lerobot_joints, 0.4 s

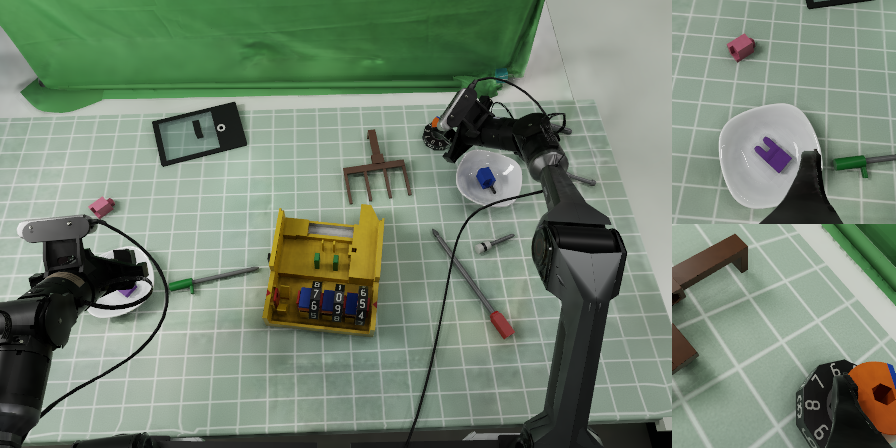R joints -6 144 -115 58 42 -103, 615 -219 50, 58 51 -64, 79 -54 28, 29. L joints 7 54 -41 -1 41 1, 264 326 197, 64 8 -76, 12 -99 0, 52. Camera -1 -1 860, 44 0 -90, 0 -100 0
{"right_j1.pos": -5.9, "right_j2.pos": 143.6, "right_j3.pos": -114.7, "right_j4.pos": 58.3, "right_j5.pos": 42.1, "right_j6.pos": -102.7, "right_grip.pos": 30, "left_j1.pos": 7.3, "left_j2.pos": 54.4, "left_j3.pos": -41.2, "left_j4.pos": -0.9, "left_j5.pos": 41.1, "left_j6.pos": 1.3, "left_grip.pos": 52}

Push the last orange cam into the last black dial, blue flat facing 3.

{"right_j1.pos": -4.7, "right_j2.pos": 142.7, "right_j3.pos": -112.7, "right_j4.pos": 59.3, "right_j5.pos": 41.0, "right_j6.pos": -103.8, "right_grip.pos": 0, "left_j1.pos": 7.3, "left_j2.pos": 54.4, "left_j3.pos": -41.2, "left_j4.pos": -0.9, "left_j5.pos": 41.1, "left_j6.pos": 1.3, "left_grip.pos": 53}
